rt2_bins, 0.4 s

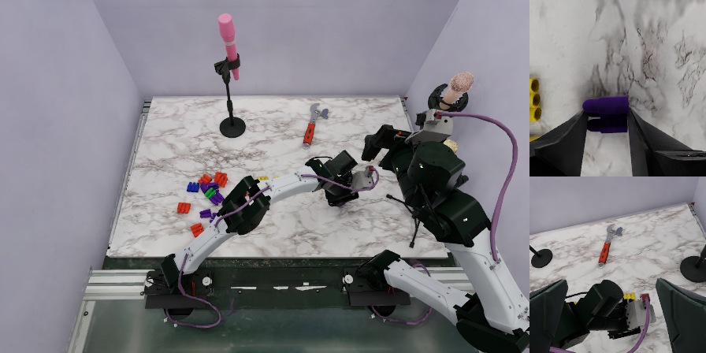R 242 -251 403, 99 -4 -15, -7 -98 -18, 87. L 271 -230 28, 3 -62 -78, -100 -4 0, 36. Camera -174 46 947, 51 -1 -86, -1 -100 0

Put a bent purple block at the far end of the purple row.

0 128 128 128 128 128 128 0 128 128 125 128 128 128 195
